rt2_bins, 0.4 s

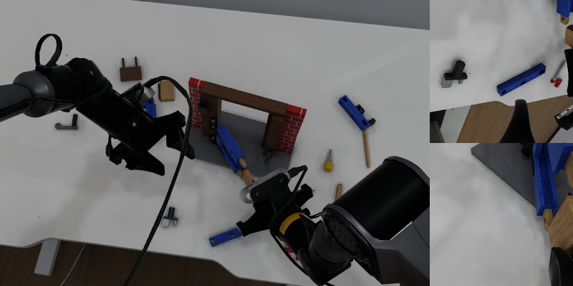R 274 -59 51, 61 48 -63, 61 -79 -1, 7. L 283 91 141, -13 -59 -80, 38 -77 51, 58. Camera 5 -17 886, 39 5 -92, 13 -99 0

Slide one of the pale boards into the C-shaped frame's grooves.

0 135 134 128 128 127 126 255 128 128 128 128 128 128 108
